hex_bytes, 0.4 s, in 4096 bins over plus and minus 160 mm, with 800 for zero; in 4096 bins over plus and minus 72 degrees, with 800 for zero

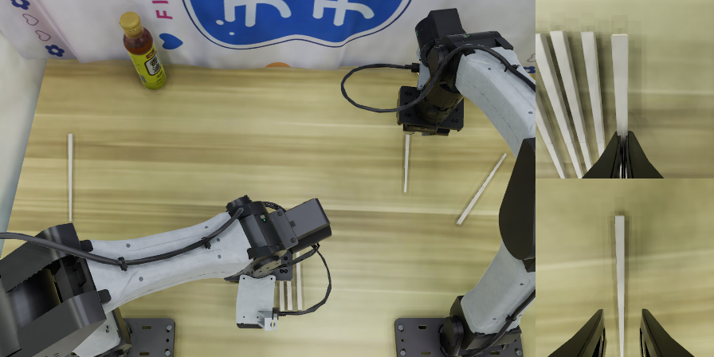R 260 801 372, 0 100 4, 99 1 -12, 27. L -13 823 131, 2 100 1, -100 2 1, 5. Camera 854, 0 94 33, 100 0 0

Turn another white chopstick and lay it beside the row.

800800800800800800B737EB7DB8587F9805805FFF
